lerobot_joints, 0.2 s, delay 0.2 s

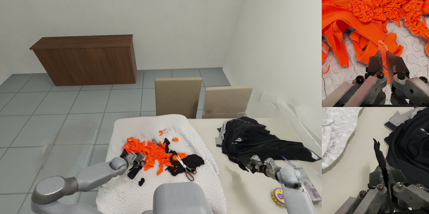R joints -119 26 93 100 36 -28 -57, 404 -503 144, 60 34 -73, 59 -80 11, 9. L joints 119 29 -62 -117 -88 15 0, 467 166 72, 43 -47 -77, -74 -68 -1, 8. Camera -57 47 1202, 69 0 -72, -3 -100 -2
{"right_j1.pos": -119.1, "right_j2.pos": 26.3, "right_j3.pos": 92.8, "right_j4.pos": 100.2, "right_j5.pos": 35.6, "right_j6.pos": -27.8, "right_j7.pos": -56.8, "right_grip.pos": 10, "left_j1.pos": 119.0, "left_j2.pos": 29.4, "left_j3.pos": -61.8, "left_j4.pos": -116.9, "left_j5.pos": -88.0, "left_j6.pos": 15.2, "left_j7.pos": 0.1, "left_grip.pos": 10}

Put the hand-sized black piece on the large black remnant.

{"right_j1.pos": -115.2, "right_j2.pos": 25.2, "right_j3.pos": 89.3, "right_j4.pos": 93.5, "right_j5.pos": 39.8, "right_j6.pos": -30.4, "right_j7.pos": -48.9, "right_grip.pos": 0, "left_j1.pos": 125.5, "left_j2.pos": 35.8, "left_j3.pos": -63.7, "left_j4.pos": -110.7, "left_j5.pos": -88.3, "left_j6.pos": 11.7, "left_j7.pos": 1.5, "left_grip.pos": 0}
